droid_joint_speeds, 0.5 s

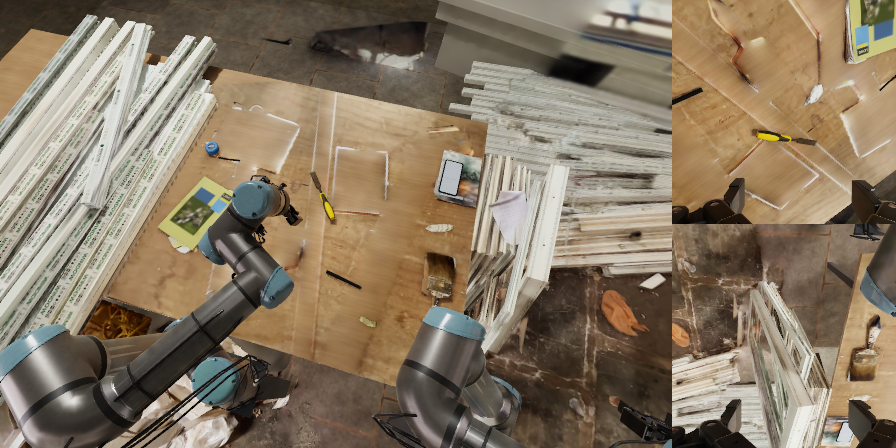R joints -16 -125 103 -59 -63 -108, 197 -595 522, 48 1 -88, -1 100 0, 88. L joints 59 -109 109 -114 -73 8, 491 300 478, 47 5 -88, 50 80 32, 87. Camera 60 33 1358, 41 11 -90, 27 -96 0

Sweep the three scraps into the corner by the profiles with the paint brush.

[0.00, 0.00, 0.00, 0.00, 0.00, 0.00, 0.00, -0.33, 0.44, -0.07, -0.27, 0.22, 0.59, 0.00]
